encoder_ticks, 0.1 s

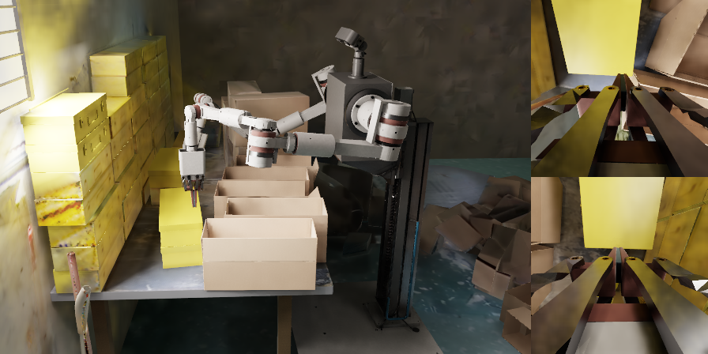R joints 153 -84 -108 -71 28 109 -76, 645 -192 220, 31 16 -94, 94 10 33, 0. L joints -9 80 9 -69 -100 86 26, 599 160 245, 1 0 -100, -99 -10 -1, 0. Camera 524 1775 922, -10 -93 -34, -99 11 0
3791,1093,814,1244,2366,3292,1181,0,1949,2960,2153,1264,905,3026,2345,0

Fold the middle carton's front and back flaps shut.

3791,1099,812,1265,2367,3248,1149,0,1955,2968,2164,1363,898,3031,2413,0
